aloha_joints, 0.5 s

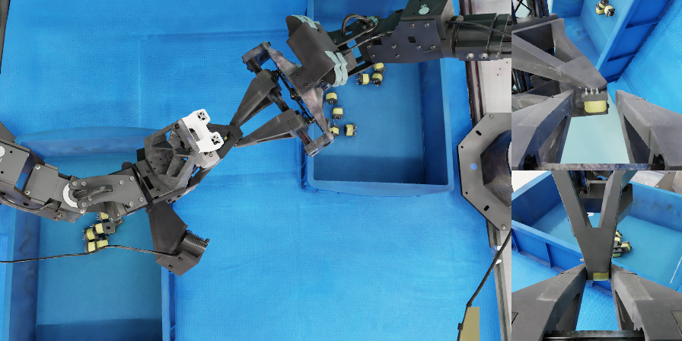R joints -21 6 32 101 53 -127, 7 8 219, -53 81 -25, 84 55 -1, 15. L joints -18 -3 31 75 42 -9, -2 22 221, 44 -74 -50, -25 44 -86, 28. Camera -163 9 802, 21 -4 -98, 0 -100 4
[-0.318, -0.057, 0.549, 1.304, 0.729, -0.165, 0.47, -0.365, 0.113, 0.552, 1.771, 0.930, -2.208, 0.24]

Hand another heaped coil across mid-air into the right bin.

[-0.354, -0.143, 0.586, 1.065, 0.757, 0.044, 0.50, -0.384, 0.067, 0.573, 1.703, 0.902, -2.129, 0.00]
